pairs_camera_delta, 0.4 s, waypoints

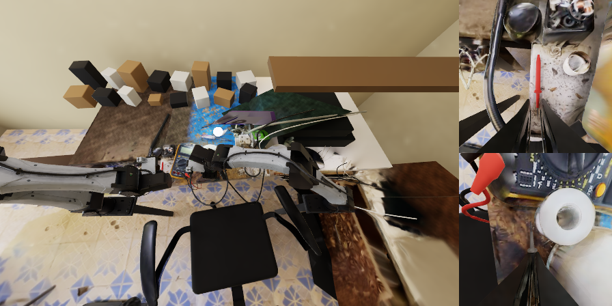R -120 92 671, -39 33 86, -3 -94 35, 7. L -340 107 648, -14 -8 99, 98 -16 12, 16. Camera 657, 1 -45 -89

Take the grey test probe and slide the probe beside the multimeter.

R: position x=-10 y=-11 z=-63 rotation rx=+4.1 ry=-3.3 rz=-1.3 grip=-7 | L: position x=+31 y=-19 z=-62 rotation rx=+0.9 ry=+10.6 rz=+6.0 grip=-1
